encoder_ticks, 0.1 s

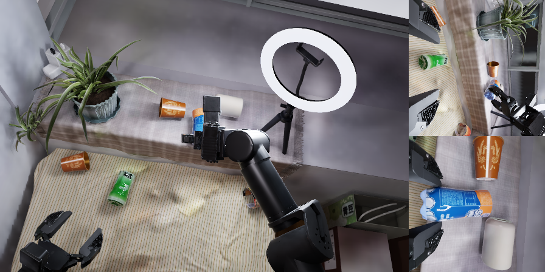R joints -70 -12 58 -55 -99 54 -52, 647 -52 225, 49 6 -87, 13 -99 0, 66. L joints 54 23 18 -149 24 22 -11, 330 228 267, 87 -32 -38, -35 -94 0, 82. Camera 167 24 1144, 47 -8 -88, 11 -98 15
1247,1906,2713,1418,919,2662,1459,66,2666,2314,2255,348,2318,2302,1925,82

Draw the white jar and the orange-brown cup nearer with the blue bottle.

1247,1907,2713,1419,919,2662,1460,79,2666,2314,2255,348,2318,2302,1925,82
